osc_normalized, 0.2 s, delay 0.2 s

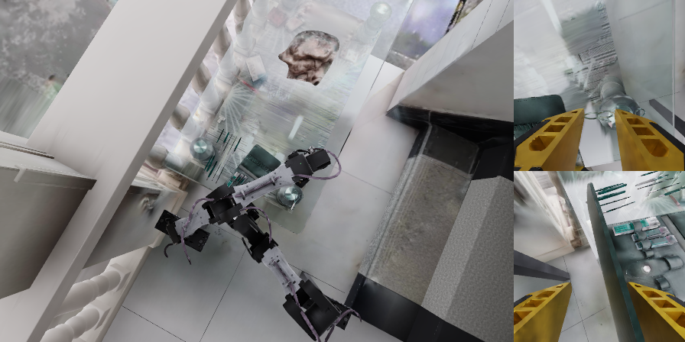R 179 160 15, 29 67 -68, 92 -39 1, 66. L 402 14 63, 11 -6 -99, -31 -95 2, 35. Camera 226 88 1043, 12 6 -99, 46 -89 0

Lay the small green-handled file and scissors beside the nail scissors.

[0.000, 0.000, 0.000, 0.000, 0.000, 0.000, -0.40, 0.000, 0.003, -0.086, 0.004, -0.002, 0.000, 0.36]
